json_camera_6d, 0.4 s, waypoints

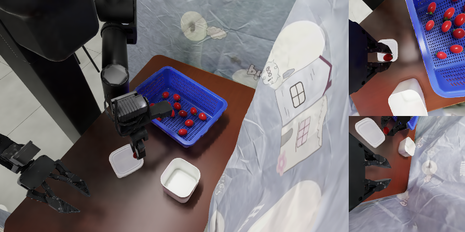R -254 233 592, 68 66 31, -38 68 -62, 40. L -132 135 796, -6 64 77, 52 67 -52, 28. Camera 803, 0 -57 -82
{"right": {"position": [-0.254, 0.233, 0.592], "rotation": [0.621, -0.306, -0.721, -0.385, 0.683, -0.621], "gripper": 0.040}, "left": {"position": [-0.132, 0.135, 0.796], "rotation": [0.850, -0.373, 0.373, 0.524, 0.672, -0.523], "gripper": 0.028}}

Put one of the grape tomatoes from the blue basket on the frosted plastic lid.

{"right": {"position": [-0.254, 0.233, 0.592], "rotation": [0.621, -0.305, -0.722, -0.385, 0.683, -0.621], "gripper": 0.039}, "left": {"position": [-0.137, 0.166, 0.828], "rotation": [0.850, -0.372, 0.373, 0.524, 0.672, -0.523], "gripper": 0.023}}
